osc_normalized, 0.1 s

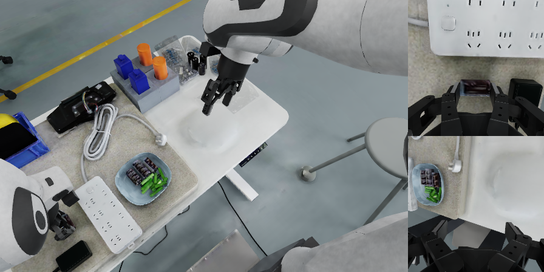R 466 -286 201, -8 41 -91, 16 -89 -42, 85. L 471 198 90, 0 1 -100, -99 -11 0, 43. Camera 143 0 781, 40 -30 -86, -59 -80 1

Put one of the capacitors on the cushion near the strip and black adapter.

[0.000, 0.000, 0.000, 0.000, 0.000, 0.000, -1.00, 0.002, 0.000, -0.001, 0.000, 0.000, 0.000, 0.91]
